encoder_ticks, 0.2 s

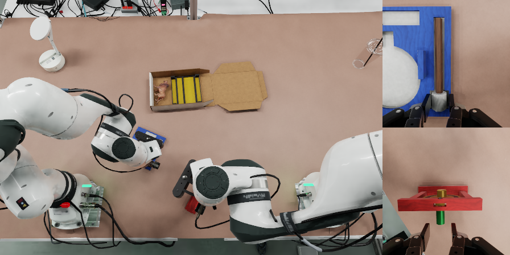R joints 36 -2 58 -134 2 133 32, -39 -32 197, 0 0 -100, 88 -48 0, 36. L joints -50 8 -10 -164 57 174 -92, 111 218 21, 5 -3 -100, -40 -91 1, 32. Camera -91 14 1037, 34 1 -94, 0 -100 -1
2453,2030,2713,522,2069,3559,2410,36,1477,2137,1934,178,2695,4028,1000,32

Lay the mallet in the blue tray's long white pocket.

2455,2069,2716,511,2021,3589,2448,37,1488,2130,1918,171,2653,4024,1037,36
